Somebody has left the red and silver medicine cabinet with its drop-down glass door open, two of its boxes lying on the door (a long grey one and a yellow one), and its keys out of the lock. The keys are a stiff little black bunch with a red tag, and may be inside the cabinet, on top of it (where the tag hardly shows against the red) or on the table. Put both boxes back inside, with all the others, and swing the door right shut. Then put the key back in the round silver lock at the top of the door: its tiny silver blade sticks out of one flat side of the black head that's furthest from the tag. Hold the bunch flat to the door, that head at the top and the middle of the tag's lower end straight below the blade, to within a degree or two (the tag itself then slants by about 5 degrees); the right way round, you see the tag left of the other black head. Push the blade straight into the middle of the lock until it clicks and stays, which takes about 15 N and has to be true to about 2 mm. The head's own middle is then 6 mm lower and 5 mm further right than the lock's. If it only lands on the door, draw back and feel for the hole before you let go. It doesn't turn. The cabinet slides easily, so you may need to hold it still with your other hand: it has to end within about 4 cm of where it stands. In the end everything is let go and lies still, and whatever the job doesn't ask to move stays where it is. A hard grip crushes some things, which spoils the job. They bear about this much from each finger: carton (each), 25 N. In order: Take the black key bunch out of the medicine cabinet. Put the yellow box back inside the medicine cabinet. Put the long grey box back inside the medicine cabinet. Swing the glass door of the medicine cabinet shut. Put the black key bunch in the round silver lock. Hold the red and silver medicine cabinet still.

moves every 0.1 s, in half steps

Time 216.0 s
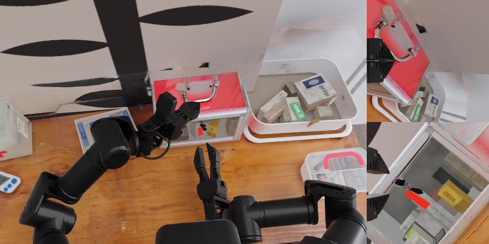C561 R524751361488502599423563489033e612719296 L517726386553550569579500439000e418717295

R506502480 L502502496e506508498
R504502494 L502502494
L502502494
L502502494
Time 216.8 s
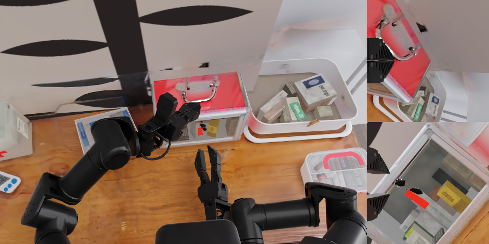C561 R524752360488502599423563490033e612720295 L517726385553550568579500438000e419718295

hold
hold
hold
hold
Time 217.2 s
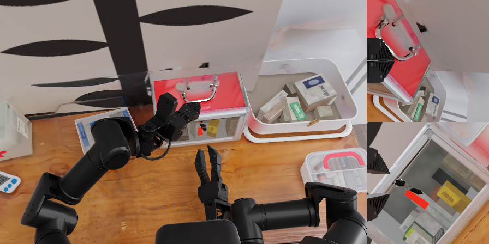C561 R525752360488502599423563490033e612720295 L517726385553550568579500438000e419718295

hold
hold
hold
hold
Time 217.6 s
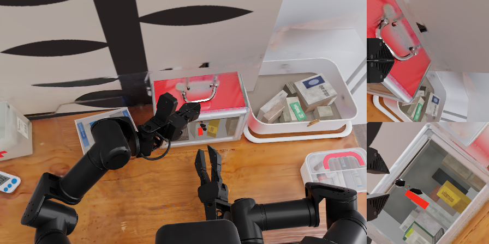C561 R525752360488502599423563490033e612720295 L517726385553550568579500438000e419718295

done
